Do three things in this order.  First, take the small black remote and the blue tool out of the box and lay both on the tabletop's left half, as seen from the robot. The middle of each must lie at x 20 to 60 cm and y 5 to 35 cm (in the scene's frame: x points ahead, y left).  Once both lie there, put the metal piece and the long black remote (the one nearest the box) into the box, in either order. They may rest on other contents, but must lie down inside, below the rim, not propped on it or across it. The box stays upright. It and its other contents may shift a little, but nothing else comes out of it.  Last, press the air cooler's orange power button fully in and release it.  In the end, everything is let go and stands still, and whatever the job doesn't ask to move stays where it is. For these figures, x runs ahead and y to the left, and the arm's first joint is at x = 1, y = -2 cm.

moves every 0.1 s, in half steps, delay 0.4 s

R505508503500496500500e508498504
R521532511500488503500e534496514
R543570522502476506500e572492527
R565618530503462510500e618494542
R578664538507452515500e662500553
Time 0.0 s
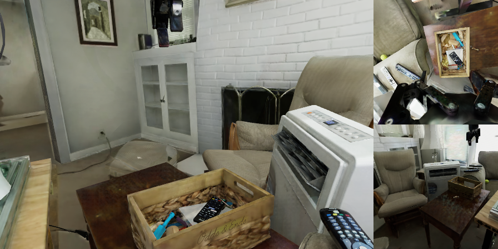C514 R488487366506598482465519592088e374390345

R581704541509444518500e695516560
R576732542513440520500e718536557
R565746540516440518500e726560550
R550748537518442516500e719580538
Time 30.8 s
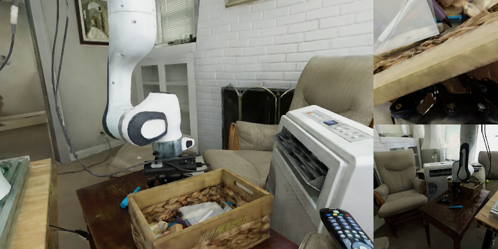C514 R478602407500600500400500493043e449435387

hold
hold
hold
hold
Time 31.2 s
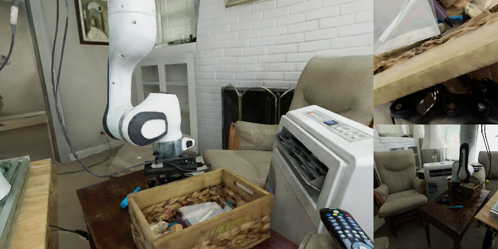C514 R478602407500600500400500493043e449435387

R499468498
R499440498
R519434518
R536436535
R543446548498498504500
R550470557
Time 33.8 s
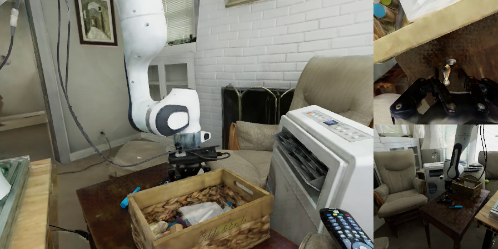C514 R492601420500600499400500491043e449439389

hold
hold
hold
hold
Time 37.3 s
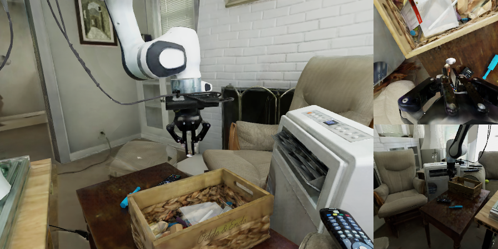C514 R494561414500600500400500491015e433408373

hold
hold
hold
hold
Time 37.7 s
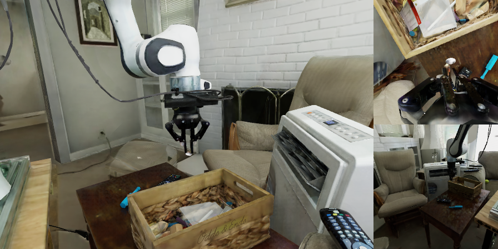C514 R493560414499600500400499491015e432407372

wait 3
R509502473499508498490
R517502444499518498490
R521502417499526498490
R524500402500530497490
R523498400500532497490
R515494429502524496490
R515494432502524496490
R515496429502526496490
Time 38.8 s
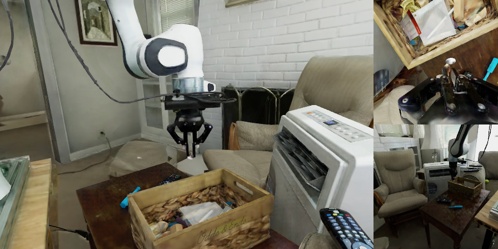C514 R495561406499600499400498499015e433407370

R518496417501528494490
R516496434501522494490
R514520443501518494490
R511544453502518496490
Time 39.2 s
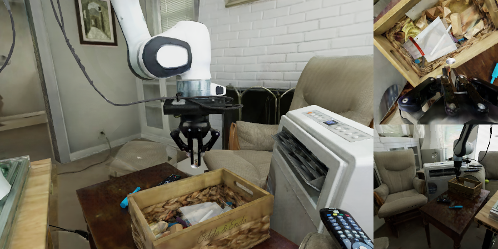C514 R498562394498600499401498512015e434407366

R512564454502518496490
R512588467502512496490
R512602480499508496490
R515606493
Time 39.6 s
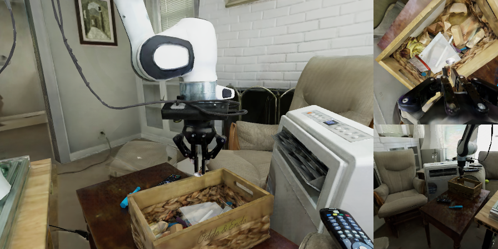C514 R500563383498600499403498523014e435407363

R518588501
R521576504
R521564504
R520556502
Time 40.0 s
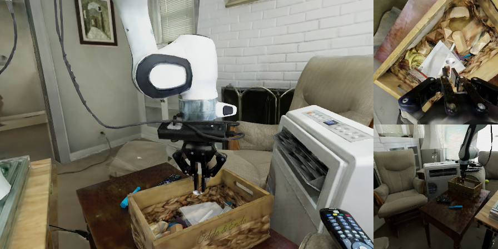C514 R499573378498600500404498529014e441412363

R520550502
R517546502
R517538502
R517534502
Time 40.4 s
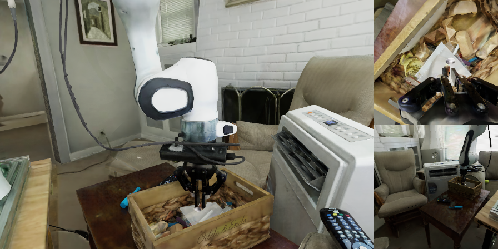C514 R499583378498600500404498529014e448420364

R517532502
R514532502
R514532502
R513526500
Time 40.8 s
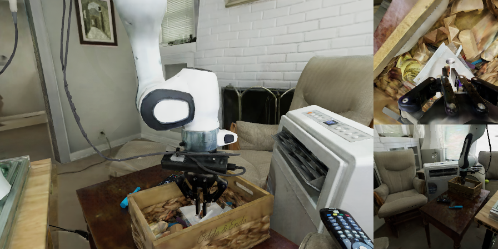C514 R499588378498600500404498529014e451424365

R514520502
R514514502
R514510502
R511510501
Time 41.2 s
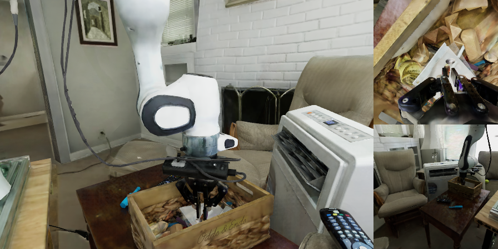C514 R500591378498600500404498529014e453427365

R511510501
R508510501
R506508501
R504506502
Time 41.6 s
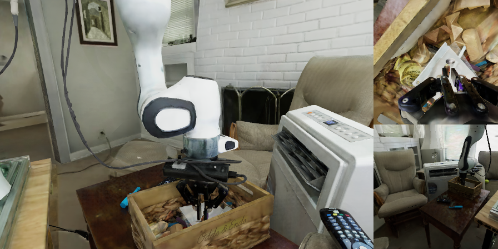C514 R500592378498600500404498529014e453428366

hold
hold
hold
hold
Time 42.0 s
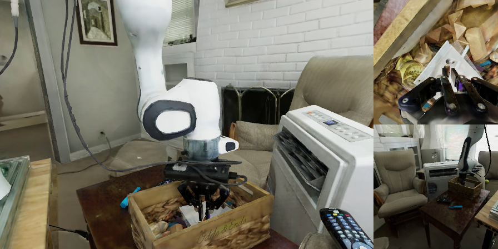C514 R501593378500600500404500529014e454429367

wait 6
R499498498500500500519
R499498498500500500519
R499498498500500500519
R499498498500500500510
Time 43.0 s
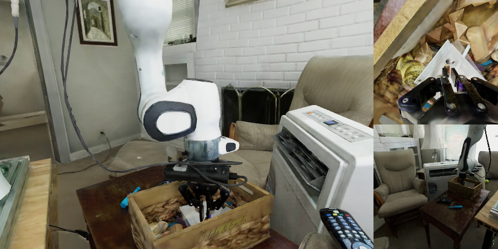C514 R501593378500600499405500530014e454429367

R497470500
R497442500
R497398500
R492360496
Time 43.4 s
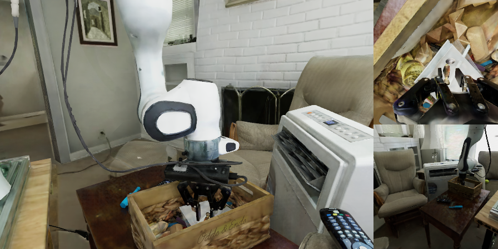C514 R501593378500600499405500530033e454429367

R496340482
R502334468501498504500
R520348441
R534366420501494504500
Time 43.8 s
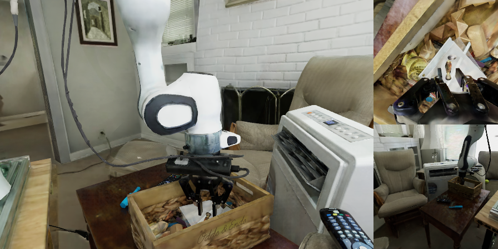C514 R503588379502600500405502530033e451425366

R538398416501492504500
R540424425501490504500
R543442435501490504500
R530464464504490505500
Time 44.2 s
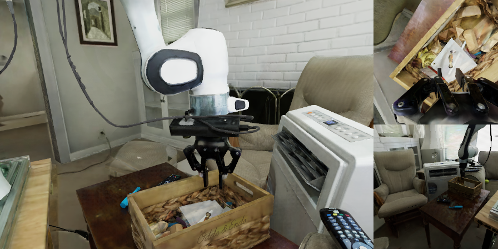C514 R508566374502600499405502531033e440411361

R536474461504490505540
R544480455504488505540
R553482445504488505540
R545490460504490505533
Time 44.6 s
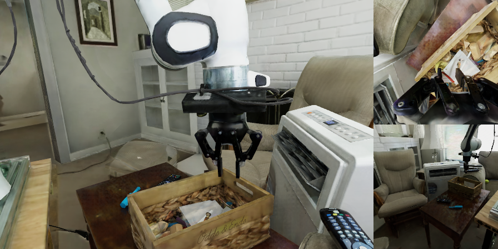C514 R515554362502600498405502530033e435406355

R548500457504492505524
R552508453504490505515
R561512444505490503505
R550512457505492503500
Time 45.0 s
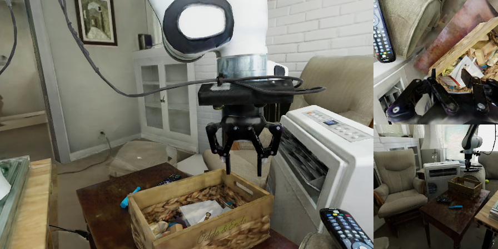C514 R521550353502600498404502527060e436406352

R554512455505492503500
R557510452507490505500
R565510446507490505500
R551508462507492505500
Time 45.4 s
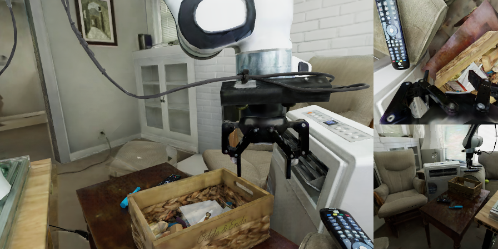C514 R528550345502600497403502525080e439409349

R555512459508492504500
R558512457508490504500
R566512448508490504500
R553510463507492502500
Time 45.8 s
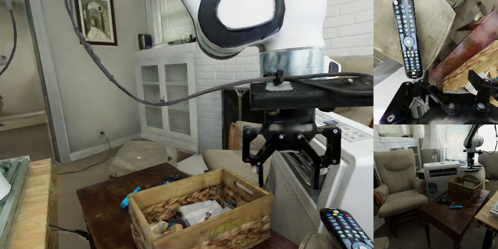C514 R535550336501600497403502523080e443412346

R554526465507492502500
R552540466508492504500
R555546464508492504500
R546540474510492503500
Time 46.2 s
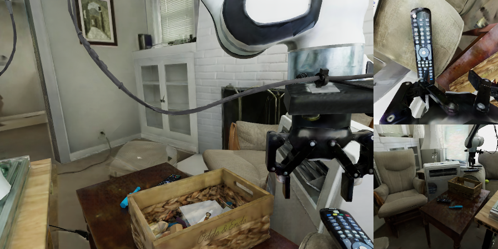C514 R543551327501600496402502520080e447417343

R534546488510494503500
R522548503510494503500
R514548512510494503500
R511544514510496503500
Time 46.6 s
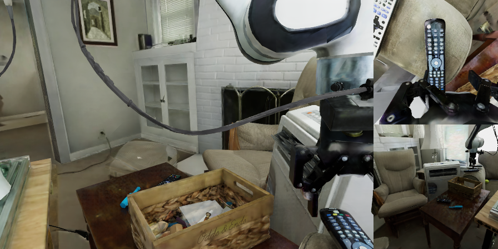C514 R549554320501600496402502518080e451423340

R511538514510496500500
R514530514510496500500
R514528514509496498500
R514526514509496498500
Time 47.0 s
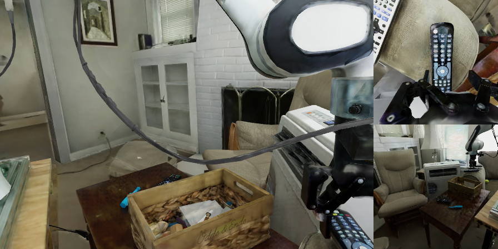C514 R551561317500600496402500518080e455429338

R513526513509496498500
R513526513509496498500
R513522513509496495500
R514516514509496495500
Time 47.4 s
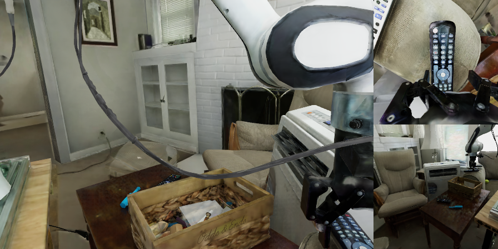C514 R551564317499600496402499518080e457432338

R511512514510496497500
R511508514509496498500
R511506514509496498500
R511506514509496498500
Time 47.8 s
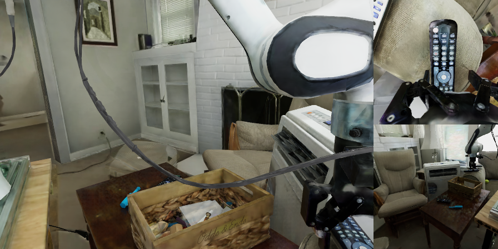C514 R551567317499600496402499517080e457433338

R507506512507496499500
R505506509504498499500
R502504506
hold
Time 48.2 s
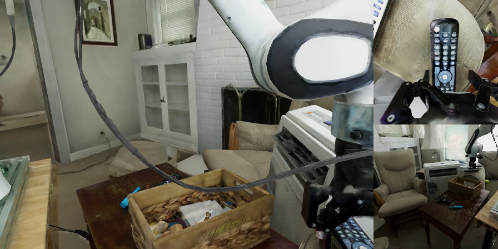C514 R552567318499600497401500517080e458434338

hold
hold
hold
hold
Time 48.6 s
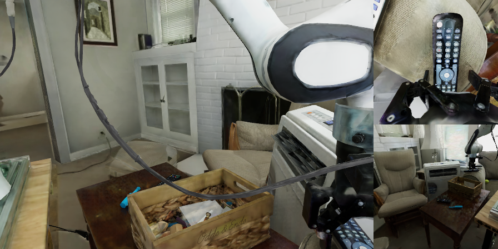C514 R552568319500600499401500516080e458435338

hold
R498500501500500500460
R498500501500500500460
R498500501500500500460
R499500498500500500460
R497500500500500500460
R497500500500500500460
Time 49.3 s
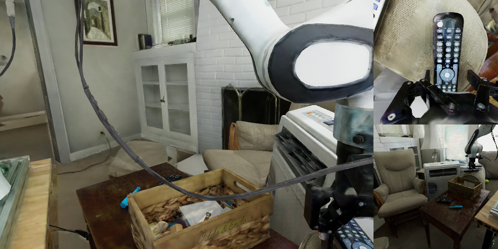C514 R553568319500600500401500516071e458435338

R497500500500500500460
R497500500500500500460
R494474499
R493448501
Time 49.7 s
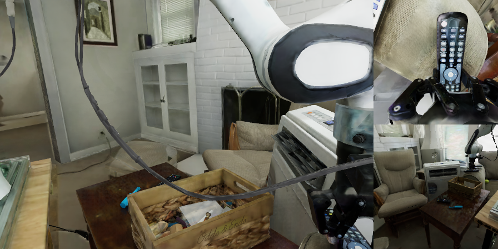C514 R553568319500600500401500516051e458435338

R474418503
R452390507
R437392511
R430402512
R439430510
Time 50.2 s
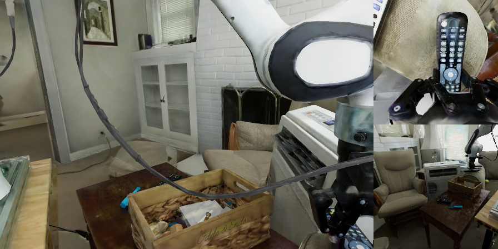C514 R553567319501600500401501516051e457433338

R452458507
R467476506
R477486503
R484486502
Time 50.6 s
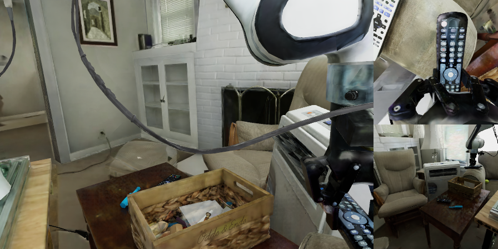C514 R549554319502600500401502516051e452424338

R487484503
R488484502
R491486502
R494490499
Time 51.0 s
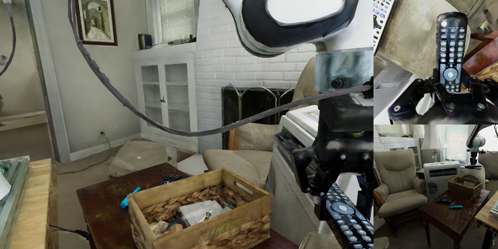C514 R546552320501600500401501516051e449420339

R497496500
hold
R502504499
R502504499
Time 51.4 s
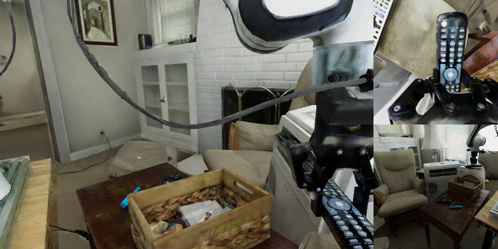C514 R545550320500600500401500516051e448419339

R503504498
R503504498
R504504499
R504504499
R503504500
R504504499
R504504499
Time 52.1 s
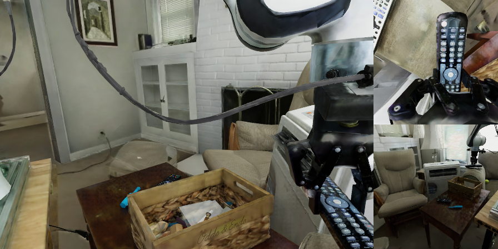C514 R544550320500600500401500516051e448418339

R483506521500506500490
R462510543500512500490
R464508541500512500490
R453504553499516498490
R443498558499520498490
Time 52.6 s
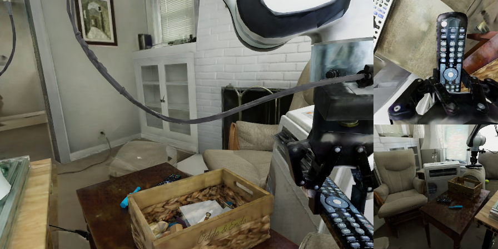C514 R544550320500600500401500516051e448418340

R434494565498524497490
R444490552498520497490
R441490554498520497490
R436492558498522497490
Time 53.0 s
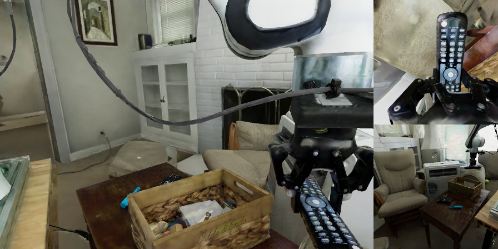C514 R539553327497600500402498519051e447417342

R431494565498524497490
R443492553499520496490
R441492554499520496490
R439492556499522496490
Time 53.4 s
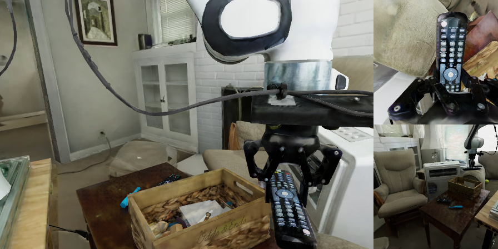C514 R531554335496600499404497527051e444414346

R433494563499524496490
R445492553499520496490
R442492556500520497490
R441492557500522497490
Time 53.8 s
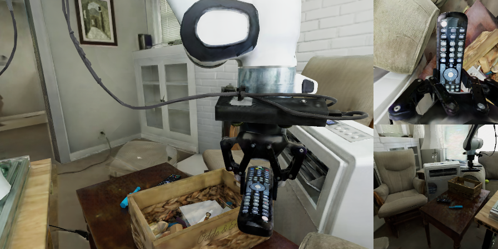C514 R523556344496600498406496534051e441411350

R436494564500524497490
R447492552499518496490
R445492556499520496490
R443492558499522496490
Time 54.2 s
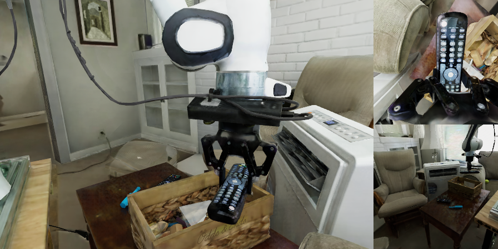C514 R515557352495600498409496542051e438408354

R437494565499524496490
R450492553499518496490
R454510549499518496490
R456528545500518497490
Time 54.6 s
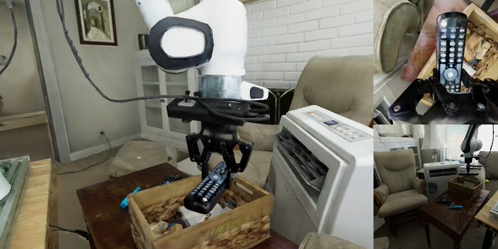C514 R506559361493600498413495549051e435406357

R455546546500518497490
R467568536500514497490
R483586526500512497490
R496594518502508496490
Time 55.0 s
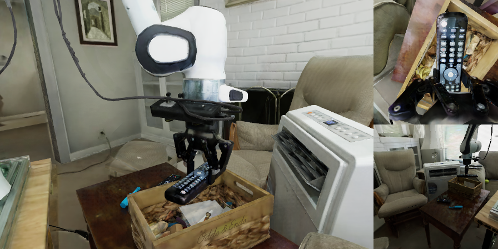C514 R498561369493600498417495555051e433405361

R504580512502508496490
R511572514502506496490
R517560515502506496490
R518552516502506496490
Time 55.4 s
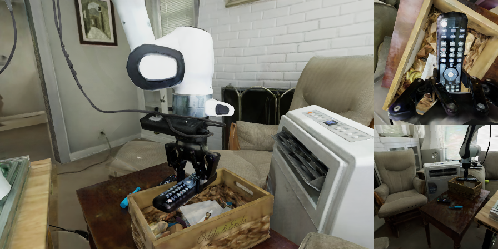C514 R492569373492600498420495559051e437409364

R517546515503506498490
R515540516505506496490
R514534517505506496490
R512528516505506496490
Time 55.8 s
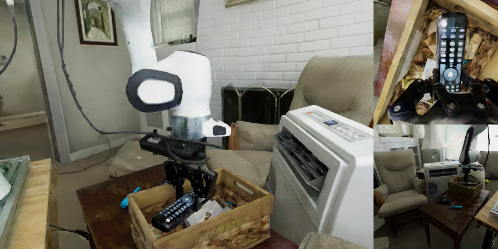C514 R491580372493600497420496560051e443416367

R512524516505504496490
R512524516505504496490
R510524515505504496490
R510518515503506498490
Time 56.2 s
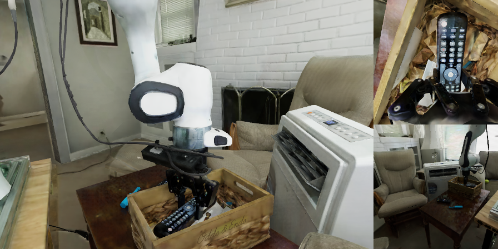C514 R492585373493600496420496560051e447420368

R510514515503506498490
R510508515505506496490
R510504515505506496490
R510502515505506496490
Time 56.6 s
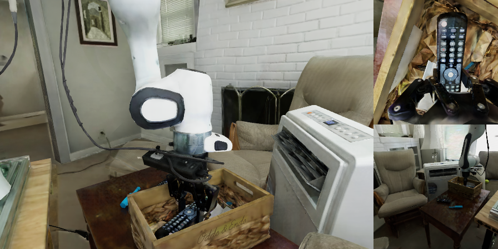C514 R492588373493600496420497560051e449423368

R508502517506506498490
R507502512504504499490
R505502506
R502502503
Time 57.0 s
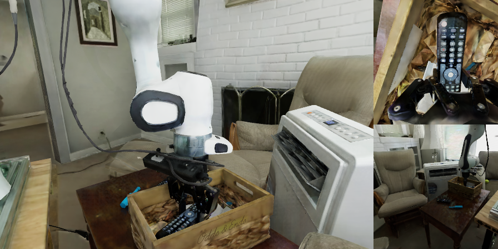C514 R492589373493600496420497560051e450424369

hold
hold
hold
hold
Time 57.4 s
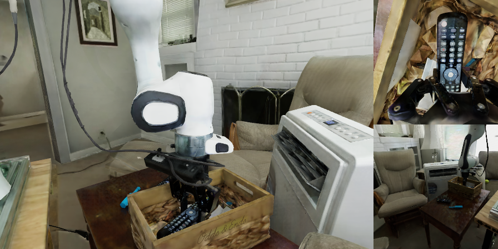C514 R493589374494600499421496562051e450424367

hold
hold
R500500497499500498514
R500500497499500498512
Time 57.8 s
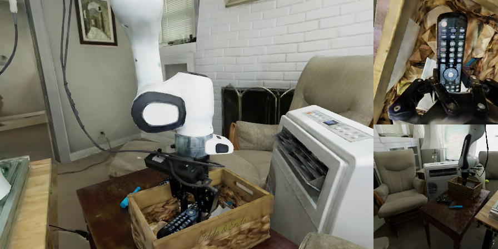C514 R493589375494600499421496562051e450424367

R499500498500500500512
R499500498498500501506
R498472497
R498442497
R499396498
